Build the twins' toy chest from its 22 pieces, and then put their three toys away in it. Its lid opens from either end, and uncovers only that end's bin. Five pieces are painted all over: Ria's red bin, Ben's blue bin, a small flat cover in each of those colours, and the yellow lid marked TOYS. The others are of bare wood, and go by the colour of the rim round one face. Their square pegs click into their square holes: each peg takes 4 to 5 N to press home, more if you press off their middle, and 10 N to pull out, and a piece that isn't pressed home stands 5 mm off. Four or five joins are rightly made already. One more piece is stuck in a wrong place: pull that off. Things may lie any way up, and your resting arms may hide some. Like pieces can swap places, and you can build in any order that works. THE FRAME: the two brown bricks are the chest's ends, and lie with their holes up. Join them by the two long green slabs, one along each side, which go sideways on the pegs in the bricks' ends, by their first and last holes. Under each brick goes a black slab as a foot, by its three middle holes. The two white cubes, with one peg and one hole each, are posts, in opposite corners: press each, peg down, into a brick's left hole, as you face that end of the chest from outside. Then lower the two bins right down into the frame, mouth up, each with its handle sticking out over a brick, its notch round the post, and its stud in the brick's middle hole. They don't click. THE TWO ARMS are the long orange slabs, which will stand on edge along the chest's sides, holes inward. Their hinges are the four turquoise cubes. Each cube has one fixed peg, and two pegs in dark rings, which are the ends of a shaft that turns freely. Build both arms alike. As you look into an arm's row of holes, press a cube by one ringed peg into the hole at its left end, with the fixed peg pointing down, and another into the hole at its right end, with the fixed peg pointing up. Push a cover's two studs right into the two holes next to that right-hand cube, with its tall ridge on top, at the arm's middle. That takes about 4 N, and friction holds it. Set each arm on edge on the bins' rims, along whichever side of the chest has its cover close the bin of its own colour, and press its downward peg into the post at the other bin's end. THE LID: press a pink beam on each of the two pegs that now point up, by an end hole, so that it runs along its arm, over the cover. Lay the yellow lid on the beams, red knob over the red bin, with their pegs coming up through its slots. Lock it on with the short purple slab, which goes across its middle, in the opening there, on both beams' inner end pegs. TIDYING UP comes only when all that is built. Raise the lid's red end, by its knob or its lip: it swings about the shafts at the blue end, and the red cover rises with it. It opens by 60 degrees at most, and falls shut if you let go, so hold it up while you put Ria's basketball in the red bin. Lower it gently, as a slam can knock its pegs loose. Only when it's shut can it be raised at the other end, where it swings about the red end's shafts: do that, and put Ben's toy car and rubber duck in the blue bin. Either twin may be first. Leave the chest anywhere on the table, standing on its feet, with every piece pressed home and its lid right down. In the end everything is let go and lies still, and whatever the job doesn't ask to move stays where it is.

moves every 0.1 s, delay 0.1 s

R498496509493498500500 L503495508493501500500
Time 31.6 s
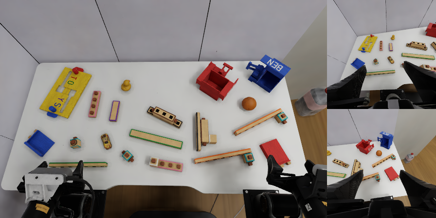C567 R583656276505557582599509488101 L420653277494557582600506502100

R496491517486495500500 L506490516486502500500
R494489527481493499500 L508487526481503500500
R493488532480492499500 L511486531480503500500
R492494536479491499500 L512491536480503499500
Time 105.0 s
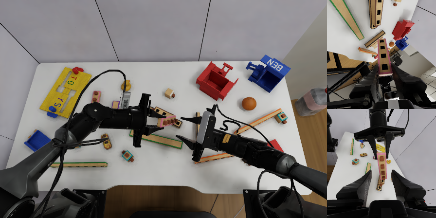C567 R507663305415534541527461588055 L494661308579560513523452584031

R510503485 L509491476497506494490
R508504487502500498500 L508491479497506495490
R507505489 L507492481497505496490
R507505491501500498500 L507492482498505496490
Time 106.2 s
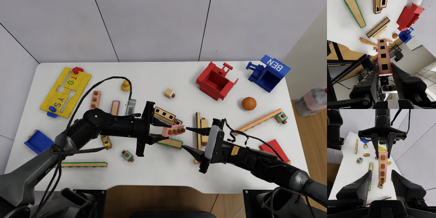C567 R511661298414532540524455586055 L498659300584555506525453585031

R503506499 L503495491499503498490
R503506499 L502495491499503498490
R503506499 L502495491499503498490
R504506500 L502495491499503499490
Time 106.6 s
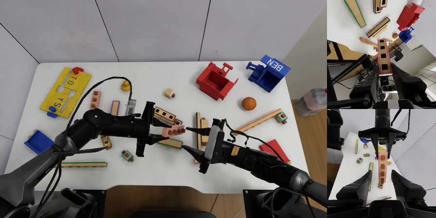C567 R511661298414532540524455586055 L498659300584554506525454585031

R504506500 L502495492499503499490
R504506500 L502494492499503498490
R503506499 L502494492499503498490
R503506499 L502495492499503499490
R504506500 L502495493
R504506500 L502495493
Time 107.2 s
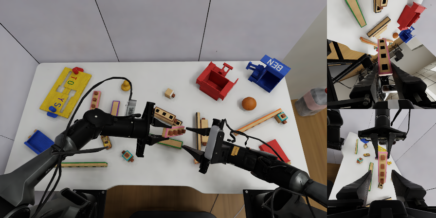C567 R511661297414532540524455586055 L498659300584554505525454585031

R504506500 L502495493
R504506500 L502495493
R504506500 L502495494
R503506499 L502496496
R503506499 L501497498
R504506499 L501497499
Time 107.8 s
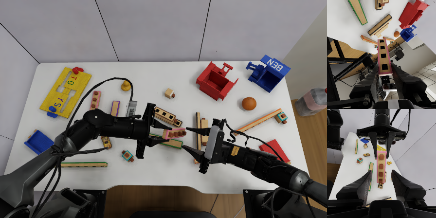C567 R511661297414532540524455586055 L498658298584554503526455585031

R504506500 L501497500
R504506500 L501497500
R504506500 L501497500
R504506500 L501497500
R497510505 L501497500
R491514509499501499500 L501497500
R487515512 L501498500
R487509512
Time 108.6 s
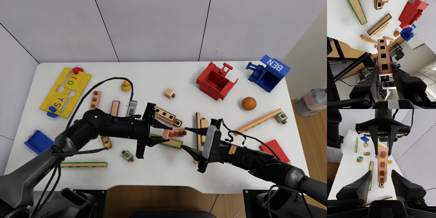C567 R510665299415534540524456587055 L499658298584554503526454585031

R491503509
R492502507
R491502505
R491502505
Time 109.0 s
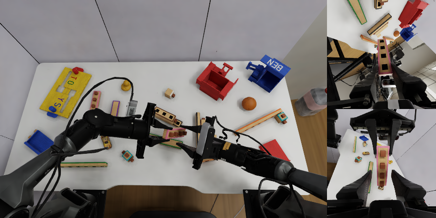C567 R506667301415534541524456587055 L499657298584554503526454585031

R491502506
R492502506
R492502506
R493502504
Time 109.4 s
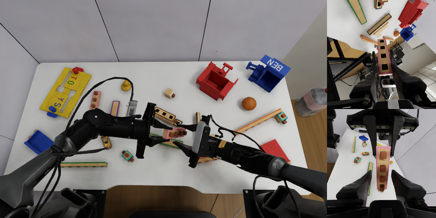C567 R504668303415534541524456587055 L499657298584554503526454585031

R496501503500500501460
R498500502500500502460
R499500501500500501460
R499500500500500501470
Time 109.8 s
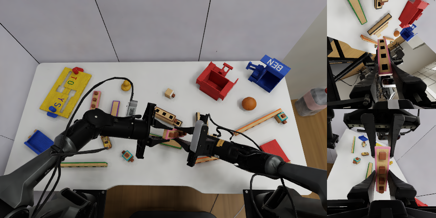C567 R503668303415533541524456586031 L499657298584554502527454585031

R499500500500500501470
R499500500500500501470
hold
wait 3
L500500500500500499523
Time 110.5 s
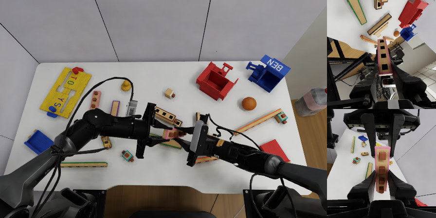C567 R503668304415533541524456586031 L499657298584554503527454585031

L500500500500500499523
L500500499500500499519
hold
L499502499
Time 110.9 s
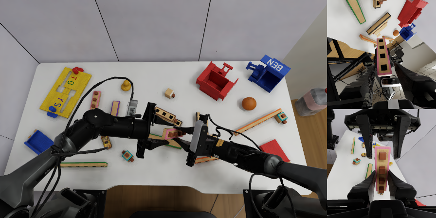C567 R502668303414532541525456586031 L499657298585553503526453584052

L499502499
L499503499
R497509505497501495490 L486495499
R493517509495502491490 L473487499
R493515509495502491490 L475489499
R491519510494504488490 L472499501503502508500
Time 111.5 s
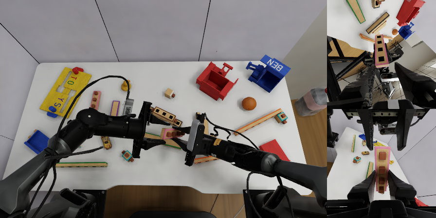C567 R501670304416537540523457587031 L495653298586552503526452584052

R488524512492504485490 L468507505507503514500
R485529512490505481490 L464513509510504519500
R486531510489504479490 L464518512511504521500
R487530504488504479490 L465519514511503522500
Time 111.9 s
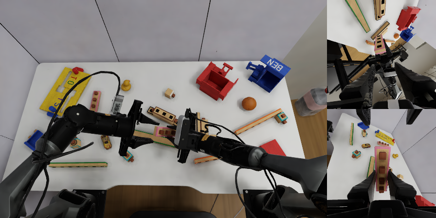C567 R497678307425554539520462590031 L486654299578562504536450579052

R489530500488503479490 L465518515511503522500
R490528494488503479490 L463515517511502522500
R491527490487503479490 L462514519511501522500
R493525486487502479490 L460511521512501522500
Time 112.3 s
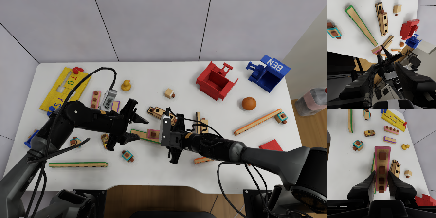C567 R493688306441574533514469594031 L476658303562578508552451570052

R495524482487501480490 L459509522512501522500
R497523478487500480490 L458506524512500522500
R499523475487499479490 L457503524512500522500
R501522472487498479490 L455500525512499522500
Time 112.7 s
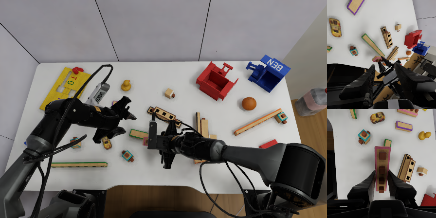C567 R491696300460589523510480597031 L464660309543588517565456562052

R503521470487498479490 L454498525512499522500
R506519468487498479490 L456495524511498520500
R508517468488498480490 L459494522510498518500
R508511477492498485490 L471495516507498513500
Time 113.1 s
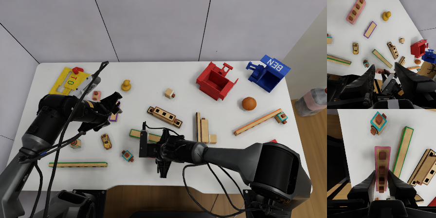C567 R491703290480598509506492599031 L451659316523593527575465556052

R508509481493498487490 L476496512506498510500
R507508483494498489490 L480496510505498509500
R507508484494498489490 L481496510505498508500
R507505488495499492490 L485497508504498506500
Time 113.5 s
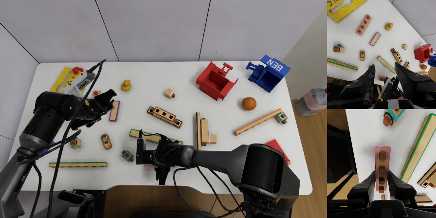C567 R493706283492600502503498600031 L445658319514594532578470554052

R506505493497499494490 L489498506502498504500
R504506496498499496490 L492499505502498502500
R503507498499499497490 L493500504501498502500
R503507498 L494501503501498502500
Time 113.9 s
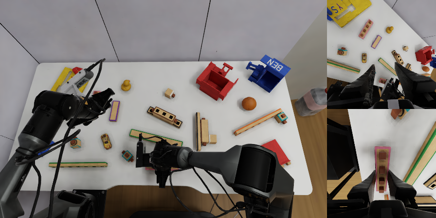C567 R494709281498600499503501600031 L443657320511593534579471554052

R502506498 L494501503501498502500
R503507498 L494500503
R502506499499499498490 L494500503
R503504499 L494501503
